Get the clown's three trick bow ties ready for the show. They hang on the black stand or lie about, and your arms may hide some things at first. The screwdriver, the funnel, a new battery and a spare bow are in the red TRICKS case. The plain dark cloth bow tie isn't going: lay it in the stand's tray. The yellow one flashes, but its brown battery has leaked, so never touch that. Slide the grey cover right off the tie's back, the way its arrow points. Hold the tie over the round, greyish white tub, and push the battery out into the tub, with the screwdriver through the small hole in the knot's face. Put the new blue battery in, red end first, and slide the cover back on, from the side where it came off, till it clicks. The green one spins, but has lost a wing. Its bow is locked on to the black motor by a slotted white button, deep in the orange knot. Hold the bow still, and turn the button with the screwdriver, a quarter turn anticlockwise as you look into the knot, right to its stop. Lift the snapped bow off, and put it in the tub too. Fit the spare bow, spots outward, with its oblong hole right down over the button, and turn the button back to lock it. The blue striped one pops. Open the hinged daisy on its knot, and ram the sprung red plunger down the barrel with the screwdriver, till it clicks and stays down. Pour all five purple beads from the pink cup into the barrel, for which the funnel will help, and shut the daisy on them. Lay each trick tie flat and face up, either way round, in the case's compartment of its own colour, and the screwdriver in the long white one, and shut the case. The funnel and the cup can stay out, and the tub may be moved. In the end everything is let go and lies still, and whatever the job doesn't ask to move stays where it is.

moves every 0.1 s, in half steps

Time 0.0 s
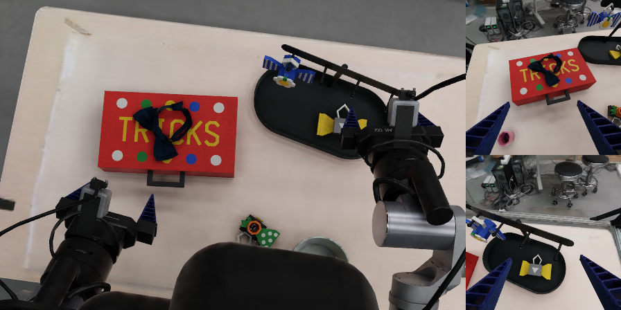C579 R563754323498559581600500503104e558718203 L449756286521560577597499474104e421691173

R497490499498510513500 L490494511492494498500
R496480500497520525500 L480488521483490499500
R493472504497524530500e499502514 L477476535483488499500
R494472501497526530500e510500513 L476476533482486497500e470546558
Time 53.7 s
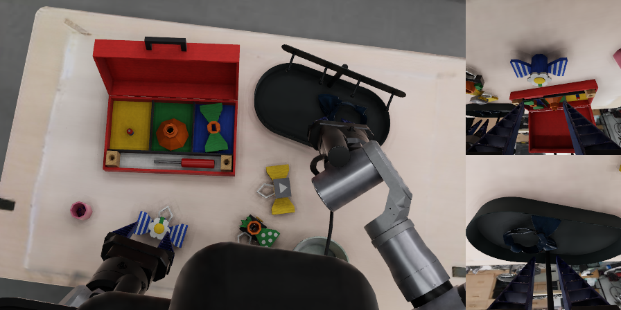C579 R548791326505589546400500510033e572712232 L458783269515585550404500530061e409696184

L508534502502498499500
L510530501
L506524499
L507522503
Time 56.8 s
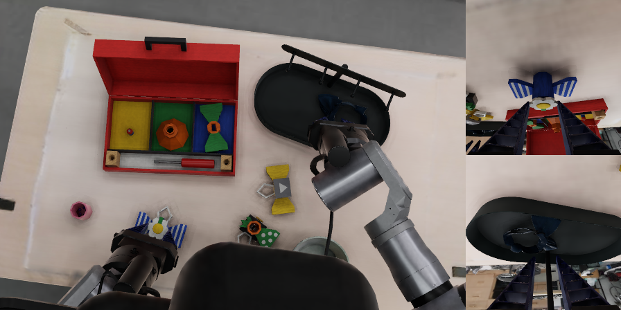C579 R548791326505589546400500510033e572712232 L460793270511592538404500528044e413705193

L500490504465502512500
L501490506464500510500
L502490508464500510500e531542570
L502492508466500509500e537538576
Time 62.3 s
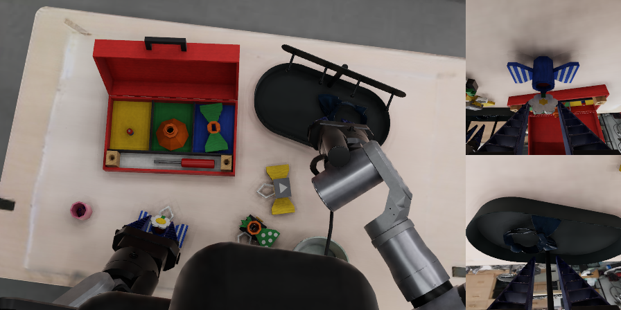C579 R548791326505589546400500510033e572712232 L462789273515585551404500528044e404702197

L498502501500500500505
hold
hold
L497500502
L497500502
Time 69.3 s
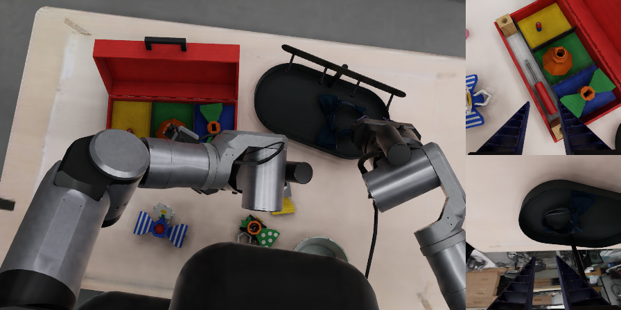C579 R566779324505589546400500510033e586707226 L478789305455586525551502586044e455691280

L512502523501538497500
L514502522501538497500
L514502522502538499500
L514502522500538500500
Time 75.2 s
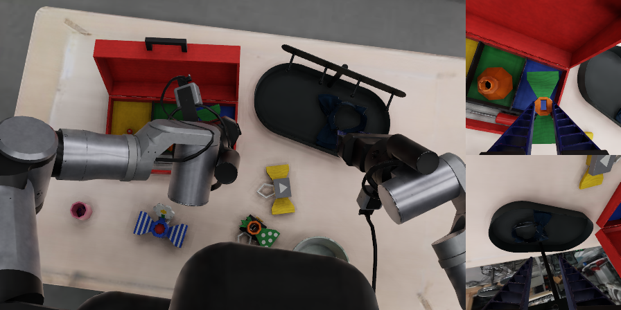C579 R551774315477589540403477496041e591704221 L487787320507590543593478529027e426688282

R462484476498488520500e504500484 L502486473490482469490
R463486474497490518500e501502483 L505484474490482469490
R458484474496490521500 L502484473488482470490
R459484476496488521500 L502484476488482470490
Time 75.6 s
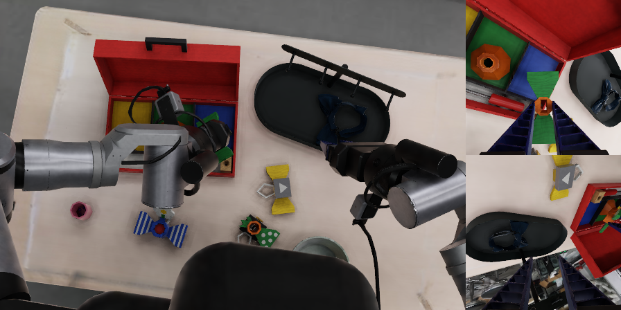C579 R542771309461585535408462489041e592703218 L487784315523590538581461543027e414688278

R461486475495488519500 L502486476488482470490
R463486474495488519500 L503486475488482470490
R463486474495490519500 L502484476490482469490
R464488475495490519500 L502484476490482469490e453510454
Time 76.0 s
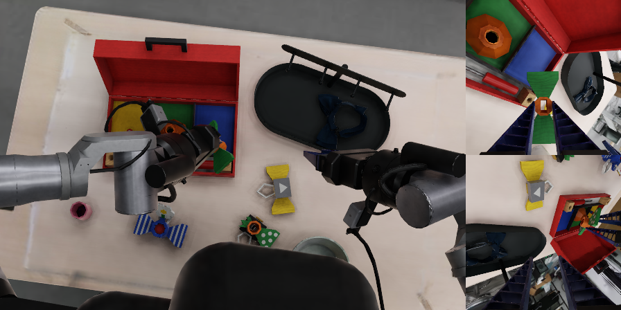C579 R533767303445579528416448482041e593703218 L488780310538586535564448557027e404688271

R461488475495488519500 L499486475488482470490
R461488475495490519500e487510494 L502486476487482468490
R460486473495490519500e484512493 L499486475488482470490
R460486473496490521500 L499486475489482471490
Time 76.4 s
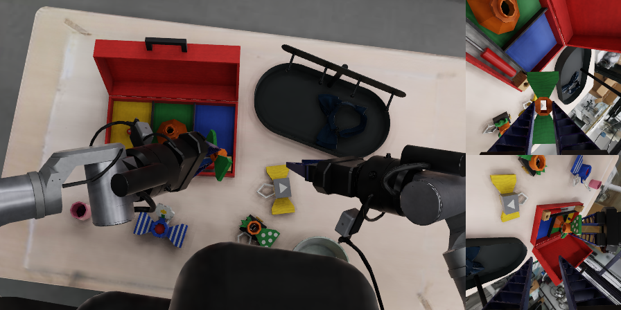C579 R524764298432571520427436477041e591705217 L489777305552578534543441569027e396689262

R461488475496488521500 L499486475488482470490
R460488473494488520500 L500486477488482470490
R461488475495490519500 L498486478489482471490
R459486476495488519500 L500486477490482469490
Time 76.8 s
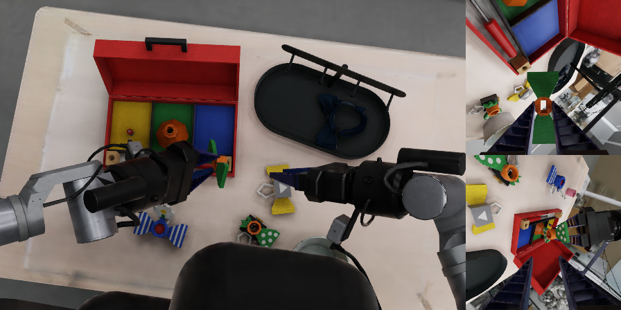C579 R515761292421560512439425473041e589706217 L489773300565567536519440578027e391691252

R459488471494488520500 L499486475488480470490
R458486474495488519500 L495490477488480472490
R458488474495488519500 L500486477488482470490
R458486474495488519500 L500488477488482470490
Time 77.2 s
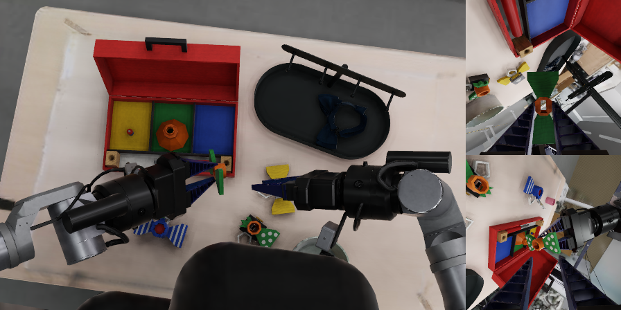C579 R506758286412547503454416470041e585709219 L489770296573555540496445583027e389694241

R458488474494488520500 L500488477488480470490
R458486474494488520500 L500488477488480470490
R458488474495490519500 L497488476488482470490
R476494484497494511500 L497488476488482470490
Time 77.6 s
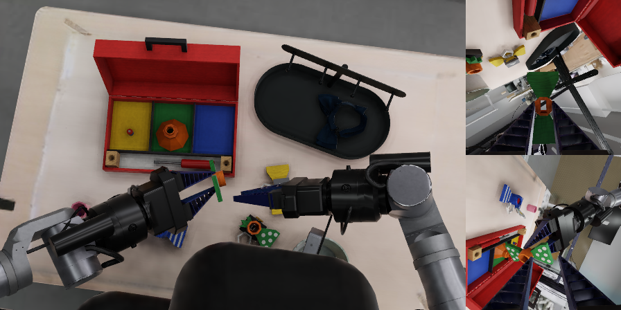C579 R498755281406535494468410470041e580711221 L489766291579541547473455585027e389697232

R494500494 L500490477488480470490
L500490477487480471490
L499488475487482471490e510512475
L500488477488482470490e513512478
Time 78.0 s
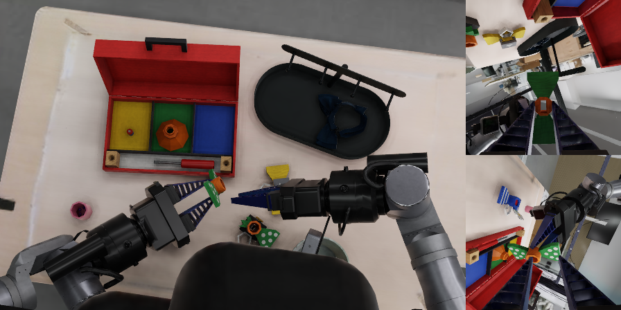C579 R497755280406534494469410470041e580711221 L489762287579527555452470583027e391699225

L502490473488482470490
L502498480491490482490
L501498483493492485490
L501492486493488481490
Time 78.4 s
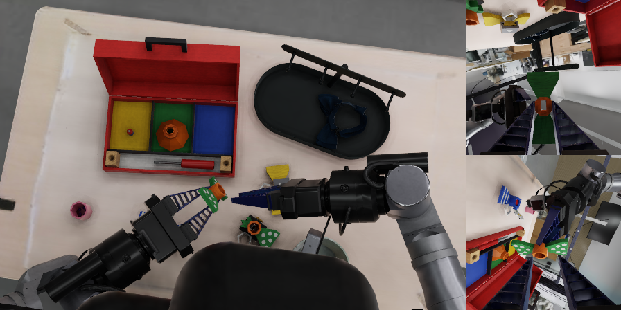C579 R497755280406534494469410470041e580711221 L489760284577517561441483579027e394702221

L503494482491488482490
L500500488495494491490
L501500490496496490490
L501498490495494489490
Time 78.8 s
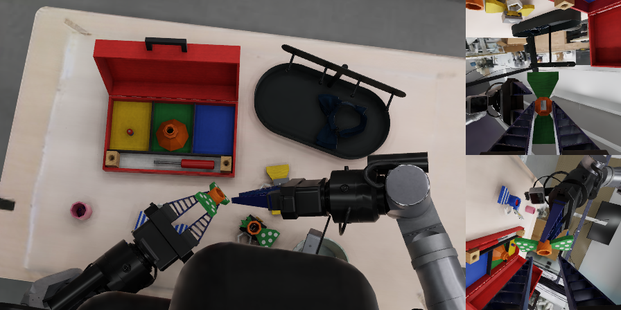C579 R497755280406534494469410470041e580711221 L489759282575513565436491576027e396703218

L504498488495494489490
L502496487495494489490
L502496487494494487490
L501500490495496491490
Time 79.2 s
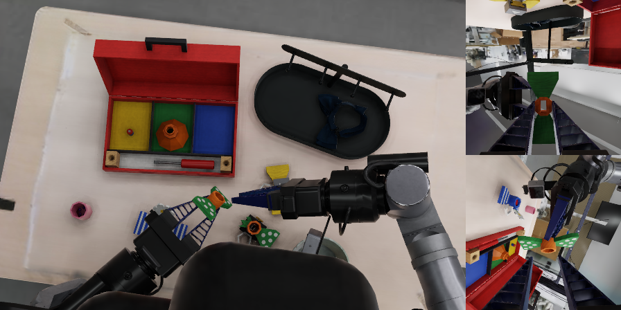C579 R498755280406534494469410470041e580711221 L489758280573508567432499574027e398704216

L501502495
hold
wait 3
R490502499
R479504496
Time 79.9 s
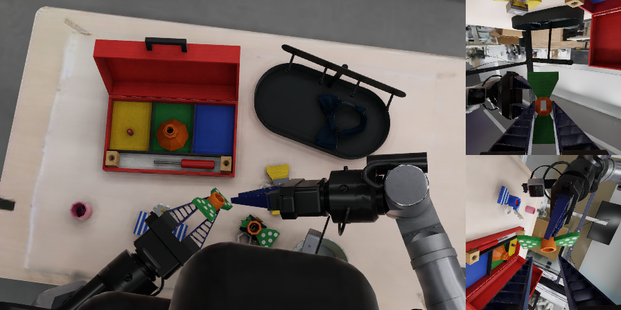C579 R497755280406534494469410471041e579711221 L489758280573509568432500574027e398705216

R482504497
R485502498502498499500
R485504498
R480502498
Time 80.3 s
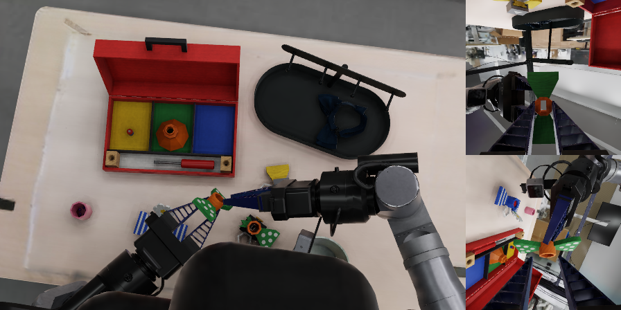C579 R493756280406535493469410470041e578712221 L489758279573509568432500574027e398705216

R488502500
R490500499
R487502498
R484502496
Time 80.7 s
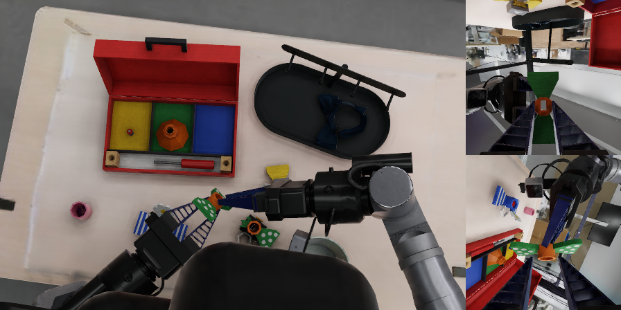C579 R491756280406535493469410470041e577712221 L489758279573509568432500574027e398705216

R486502497502498499500
R492502498
R496500500
R498500501502500499460
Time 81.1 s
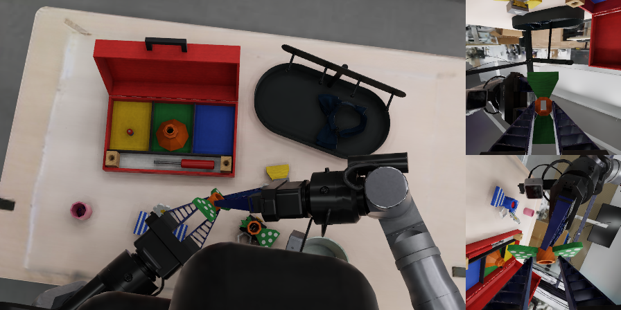C579 R490756279407535492469410469034e576713221 L489758279573509568432500574027e398705216

R498500501502500499460
R498500501501500502473
R498500501501500502474
R498500501500500500474
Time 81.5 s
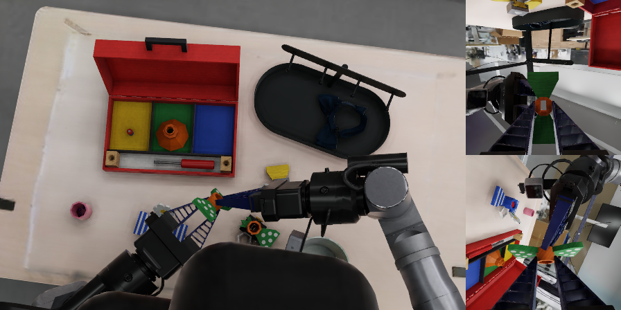C579 R490756279407535493469410469027e576713221 L489758279573509568432500574027e398705216

R498500501500500500474
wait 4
L500500500500500500514
L500500500500500500514
L500500500500500500512
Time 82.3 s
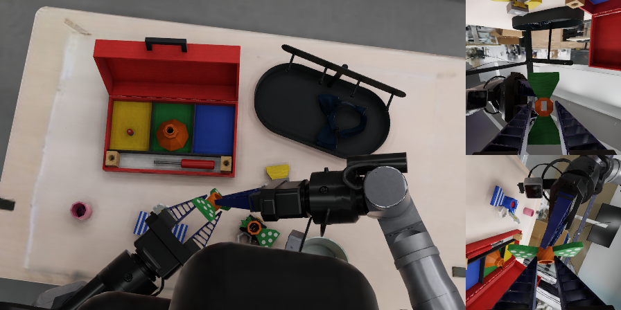C579 R490756279407535492469410469027e576713222 L489758279573509568432500573038e398704216

hold
hold
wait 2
R509496499 L478500483499504510500
R519494500 L453500465499510517500
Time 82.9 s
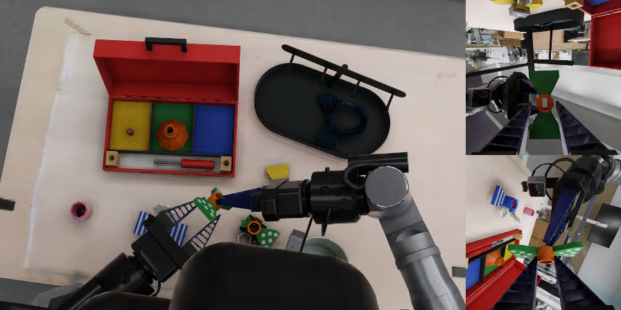C579 R491756280407535493469410469027e577712222 L487758277574512566434498575039e396702216

R537496503505498497490 L461504479497514523500
R550502505509496495490 L486504499498514524500
R562506506513492494490 L497500514498514524500
R571510508516490492490 L496506516498518527500
